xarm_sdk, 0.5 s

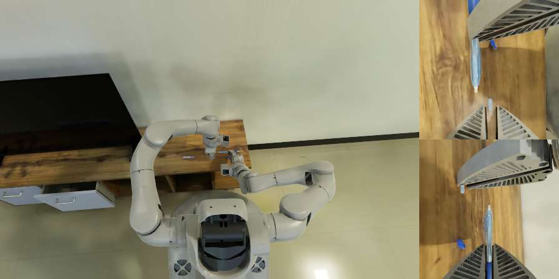R 499 -87 48, 81 17 -56, 57 -1 82, 7. L 493 18 19, 0 0 -100, -100 1 0, 12. Camera -138 27 1264, 52 0 -86, -4 -100 -2
right.set_servo_cartesian([499.3, -87.4, 48.4, 124.4, -6.1, 97.8])
right.set_gripper_position(51)
left.set_servo_cartesian([493.2, 18.2, 19.4, 180.0, 0.3, -90.5])
left.set_gripper_position(88)

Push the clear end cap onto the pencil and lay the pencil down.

right.set_servo_cartesian([499.5, -87.4, 48.7, 124.3, -6.1, 97.8])
right.set_gripper_position(10)
left.set_servo_cartesian([493.9, 17.3, 14.6, 180.1, 0.2, -90.5])
left.set_gripper_position(99)
